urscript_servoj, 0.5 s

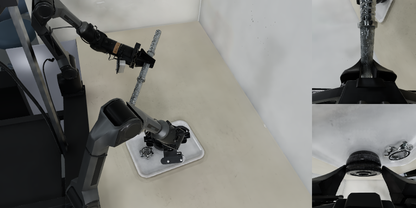R joints 22 113 -55 70 38 60, 310 -55 45, 6 61 -79, -99 12 2, 99. L joints 1 76 -17 42 -45 83, 322 202 199, 84 -45 -30, -11 40 -91, 22. Camera 98 -745 994, 17 66 -73, 97 -25 0
servoj([0.3780, 1.9798, -0.9601, 1.2133, 0.6601, 1.0541]) # right
rq_move(2) # right
servoj([0.0239, 1.3334, -0.2986, 0.7394, -0.7793, 1.4562]) # left
rq_move(198) # left

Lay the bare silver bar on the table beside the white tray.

servoj([0.3402, 1.8234, -1.0129, 1.0994, 0.7393, 1.3415]) # right
rq_move(0) # right
servoj([-0.0072, 1.3701, -0.3319, 0.7352, -0.7800, 1.4679]) # left
rq_move(255) # left
